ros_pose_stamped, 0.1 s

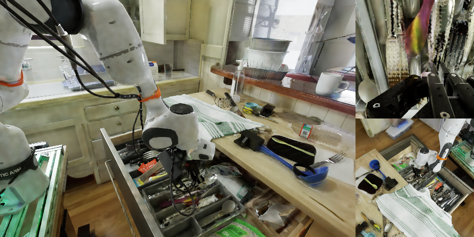R 569 -185 -123, 22 -1 -97, 1 100 -1, 9. Camera 273 -598 417, 40 80 -45, 90 -43 4
pose: {position: {x: 0.5690, y: -0.1851, z: -0.1232}, orientation: {x: 0.004, y: 0.994, z: -0.005, w: 0.113}}
gripper: {position: 0.0094}

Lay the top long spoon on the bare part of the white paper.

pose: {position: {x: 0.5568, y: -0.1805, z: -0.1079}, orientation: {x: 0.009, y: 0.995, z: -0.001, w: 0.103}}
gripper: {position: 0.0000}
